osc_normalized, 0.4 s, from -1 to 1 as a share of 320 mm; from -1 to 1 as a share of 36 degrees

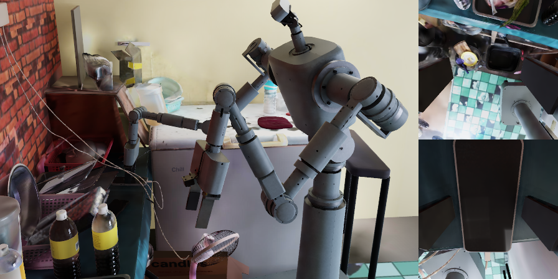R 658 -587 29, 12 -4 -99, -33 -94 0, 88. L 602 413 358, 24 1 -97, 0 -100 -1, 88. Base. Head -29 49. Camera 867 1395 930, -27 -90 -34, -96 29 0

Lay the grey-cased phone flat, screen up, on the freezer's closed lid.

[-0.009, -0.002, -0.010, 0.000, 0.003, 0.001, -0.99, 0.000, 0.000, 0.000, 0.000, 0.000, 0.000, -0.99, 0.000, 0.000, 0.000, 0.000, 0.000]
